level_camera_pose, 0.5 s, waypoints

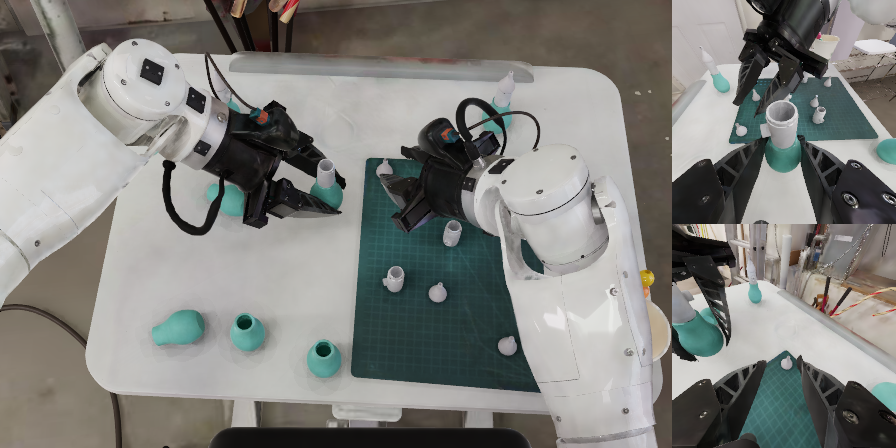R 51 789 522, -52 61 60, 71 -7 70, 37. L -29 780 474, 76 65 -7, -12 2 -99, 37. Camera 855, -2 87 49, 100 2 0
R513697381448561560571493570037 L493695368576565493488502401037

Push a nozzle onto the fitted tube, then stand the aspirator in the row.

R513699383451564559578501563038 L493697369576565493489502401000
